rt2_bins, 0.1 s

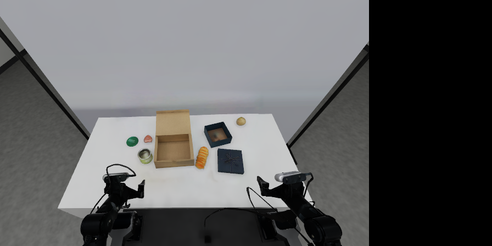R 133 -285 312, 84 13 -53, -13 99 4, 99. L 133 290 283, 77 -10 -63, 12 99 0, 99. Camera -123 48 966, 64 2 -76, 0 -100 -3

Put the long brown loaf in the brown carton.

0 135 128 125 127 135 128 0 135 127 126 127 133 123 0
